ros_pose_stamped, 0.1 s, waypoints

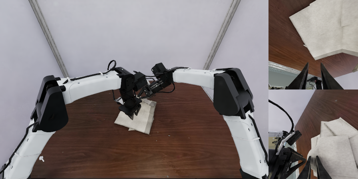R 391 -20 129, -15 82 -55, 64 -34 -69, 11. L 288 9 96, -4 -19 -98, 74 -67 10, 30. Camera -79 6 575, 77 0 -63, 0 -100 0
right_pose: {position: {x: 0.3908, y: -0.0196, z: 0.1293}, orientation: {x: -0.813, y: -0.335, z: -0.097, w: 0.466}}
right_gripper: {position: 0.0115}
left_pose: {position: {x: 0.2880, y: 0.0090, z: 0.0963}, orientation: {x: 0.912, y: 0.399, z: -0.055, w: 0.078}}
left_gripper: {position: 0.0305}

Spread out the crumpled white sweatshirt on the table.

right_pose: {position: {x: 0.3904, y: -0.0198, z: 0.1285}, orientation: {x: -0.811, y: -0.339, z: -0.099, w: 0.467}}
right_gripper: {position: 0.0000}
left_pose: {position: {x: 0.2711, y: 0.0092, z: 0.0740}, orientation: {x: 0.866, y: 0.499, z: -0.037, w: 0.000}}
left_gripper: {position: 0.0303}
